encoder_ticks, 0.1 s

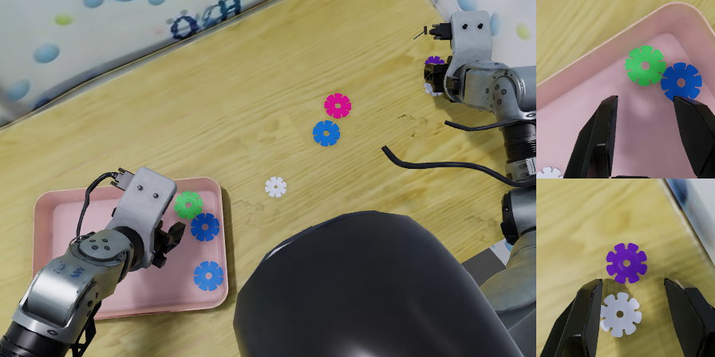R joints -34 -41 -14 20 48 63 -13, 322 -347 19, 53 -23 -82, -39 -92 0, 41. L joints -48 73 -43 -23 -69 55 -5, 261 123 53, 32 -42 -85, -77 -63 1, 41. Camera 87 48 713, 25 -11 -96, -39 -92 0
1663,1583,1889,2275,2594,2767,1899,41,1500,2879,1563,1781,1259,2672,1992,41

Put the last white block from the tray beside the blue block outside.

1638,1580,1891,2300,2588,2760,1903,41,1521,2914,1559,1810,1301,2630,1932,41
